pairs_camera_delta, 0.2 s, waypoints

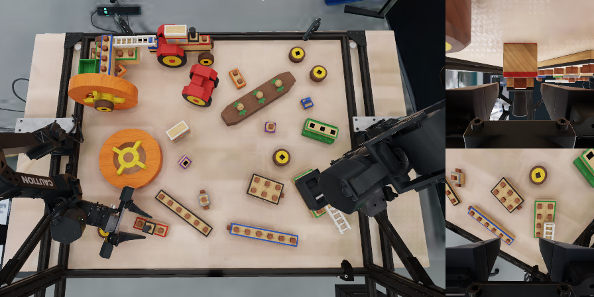R 212 65 550, -15 29 94, 87 -40 27, 51. L -217 217 730, 89 33 31, 28 -94 19, 52. Camera 805, 0 -20 -98

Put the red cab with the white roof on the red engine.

R: position x=+0 y=+0 z=+0 rotation rx=+0.0 ry=-0.1 rz=-0.1 grip=+1 | L: position x=-11 y=-14 z=-28 rotation rx=+0.7 ry=-2.1 rz=-1.4 grip=+4
